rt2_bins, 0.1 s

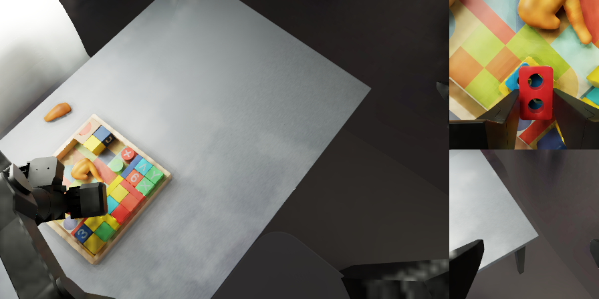R 356 -253 285, 76 -2 -65, -1 -100 2, 86. L 454 440 40, 19 -5 -98, -22 -97 1, 24. Camera 222 191 733, 32 -12 -94, -34 -94 0

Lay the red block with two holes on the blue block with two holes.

0 128 128 128 128 128 128 0 128 128 128 128 128 127 147
